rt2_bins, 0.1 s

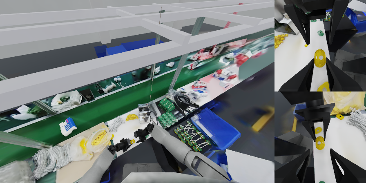R 356 73 92, -29 68 -68, 94 34 -6, 58. L 334 123 64, 36 -73 -58, -92 -39 -7, 34. Base. Camera 157 60 1028, 65 0 -76, -1 -100 0

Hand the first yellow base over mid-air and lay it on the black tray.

0 128 130 127 128 128 128 91 129 129 128 128 129 125 168 128 128 128
